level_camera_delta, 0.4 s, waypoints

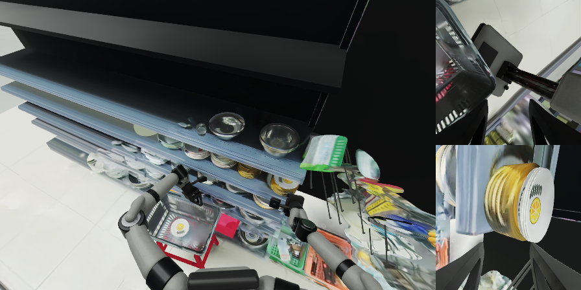R 322 884 477, 8 59 80, 19 -80 57, 45. L -128 962 500, 48 80 -36, 51 -59 -63, 40. Camera 996, -2 72 69, 100 3 0

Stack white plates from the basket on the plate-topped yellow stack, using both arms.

R498501499499500500501 L500500500500500500501
